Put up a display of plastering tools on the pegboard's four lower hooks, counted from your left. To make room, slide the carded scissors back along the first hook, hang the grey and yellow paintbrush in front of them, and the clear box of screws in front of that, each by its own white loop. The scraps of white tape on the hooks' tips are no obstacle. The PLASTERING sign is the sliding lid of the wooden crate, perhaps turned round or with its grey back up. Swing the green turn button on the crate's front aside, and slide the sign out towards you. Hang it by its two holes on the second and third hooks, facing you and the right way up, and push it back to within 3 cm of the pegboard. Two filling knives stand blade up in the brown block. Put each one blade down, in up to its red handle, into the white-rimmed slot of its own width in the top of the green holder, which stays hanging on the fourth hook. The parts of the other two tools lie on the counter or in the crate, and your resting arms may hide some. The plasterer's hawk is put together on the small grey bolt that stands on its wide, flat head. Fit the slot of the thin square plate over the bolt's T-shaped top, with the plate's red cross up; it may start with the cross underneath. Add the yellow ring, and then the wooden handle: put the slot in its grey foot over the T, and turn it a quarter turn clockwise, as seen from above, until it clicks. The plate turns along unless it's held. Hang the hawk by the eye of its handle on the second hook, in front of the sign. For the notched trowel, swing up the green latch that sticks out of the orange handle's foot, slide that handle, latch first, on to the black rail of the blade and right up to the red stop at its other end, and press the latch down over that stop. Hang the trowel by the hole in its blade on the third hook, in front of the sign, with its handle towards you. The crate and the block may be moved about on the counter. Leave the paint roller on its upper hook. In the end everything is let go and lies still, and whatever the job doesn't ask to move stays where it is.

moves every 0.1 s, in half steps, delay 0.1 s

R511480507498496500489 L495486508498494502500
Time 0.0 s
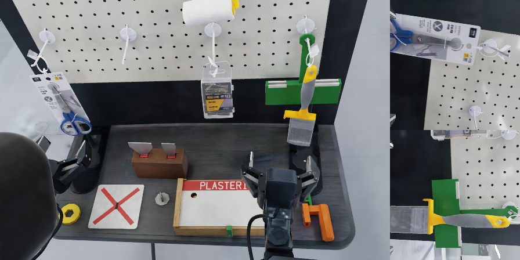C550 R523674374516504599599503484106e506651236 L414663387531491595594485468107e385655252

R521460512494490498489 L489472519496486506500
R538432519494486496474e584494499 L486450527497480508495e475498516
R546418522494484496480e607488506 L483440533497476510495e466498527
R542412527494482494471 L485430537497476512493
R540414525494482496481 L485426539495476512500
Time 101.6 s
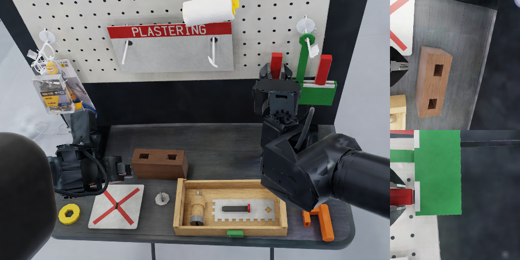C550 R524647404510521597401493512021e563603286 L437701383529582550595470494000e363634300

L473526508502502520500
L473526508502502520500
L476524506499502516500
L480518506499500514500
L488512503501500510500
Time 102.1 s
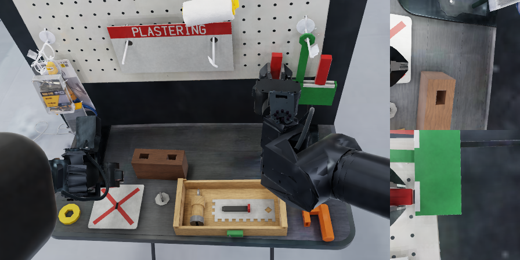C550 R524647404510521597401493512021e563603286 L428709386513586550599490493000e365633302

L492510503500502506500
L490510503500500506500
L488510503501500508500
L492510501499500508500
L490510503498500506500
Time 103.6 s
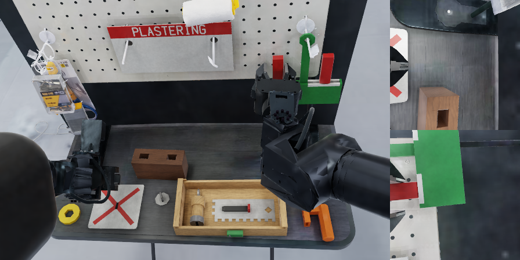C550 R524647404510521597401493512035e564603286 L423716388504587550600500491000e370633305

R497492464 L507534538
R494492454 L506522526
R495494456 L505510514
R495494462 L502504506
R498498476 L500504504
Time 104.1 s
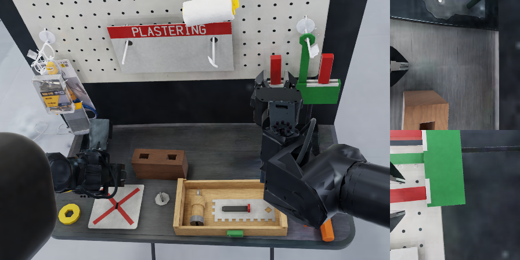C550 R523645396511521597401493512035e567602282 L424722394504587550600500491000e378632309

R498498480 L500504502
R498498480 L502504502
R499498482
R499498484 L500504500
R499498484
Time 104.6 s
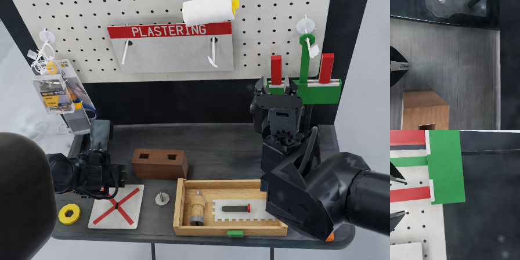C550 R522644391510521597401493512035e568601279 L424723395504587550600500492000e379632309

R499498488 L500502500
R500500494 L500506500
L500510500
L500508500
hold
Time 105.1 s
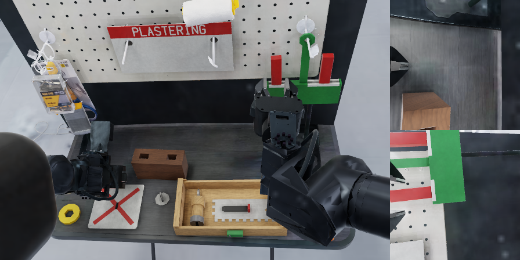C550 R522643390510521597401493512035e569600278 L424724395504587550600500492000e380632309

hold
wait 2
R495508488496498506500 L499502490
R490516477491496515500 L498502480
R485526465486492523500 L495504468
R481528459484490527500 L493504460
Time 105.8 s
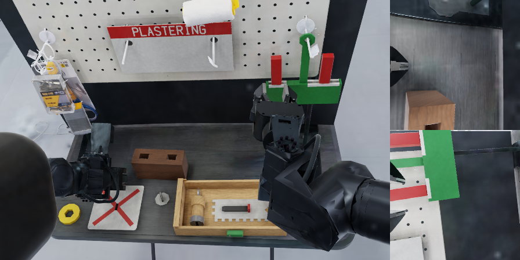C550 R521646387507526596401486510035e570600276 L425724393504586550600501491000e378633308

R480530453482490529494 L493504456
R478530452480490530494 L495504456
R480530453480490530494 L495504456
R480528455482490529500 L495504456
R485522463486492523500 L494480474
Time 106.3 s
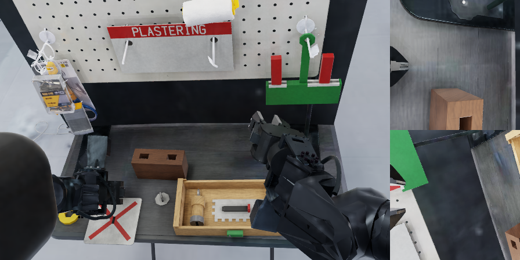C550 R516653376490540591407464506029e574597269 L424724384504586550600501491000e372636302

R488518471489494519500 L495456492498498498500
R493510485488514545500 L496458500503496490514
R498502496484534572500 L494474494507494481506
R496498500482542580500 L486496475504492476505
R494498498482542580500 L485502465504490474500
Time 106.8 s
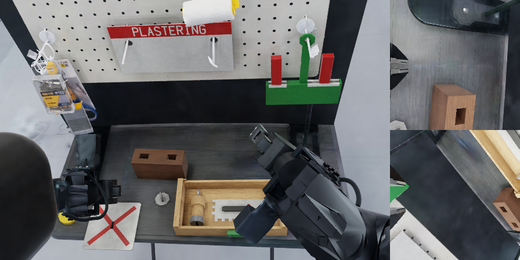C550 R514658370481546587434429523028e575598265 L424717380511584553599491494006e363636297

R494496498484542579500 L483504461506488469500
R494494500484542579500e495526486 L482506455507488465500
R494492502484542581500e495526484 L478510454505488465505
R496492504484542581500 L480510451505488465505
R500490506484542579500 L480508453505488465506e474512428
